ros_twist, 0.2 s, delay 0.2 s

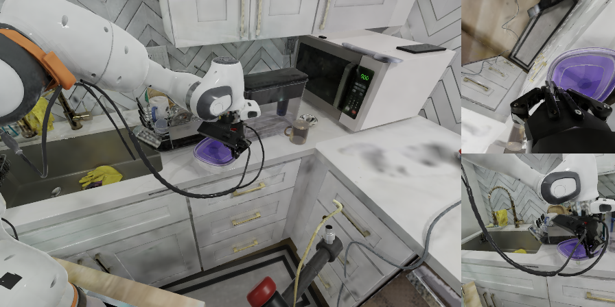R 551 -288 73, 10 -6 -99, 36 93 -2, 11. Camera -42 -430 588, 74 20 -64, 26 -97 -1

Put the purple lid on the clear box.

twist: {linear: {x: 0.000, y: 0.000, z: 0.000}, angular: {x: 0.00, y: 0.00, z: 0.00}}
gripper: {position: 0.003}
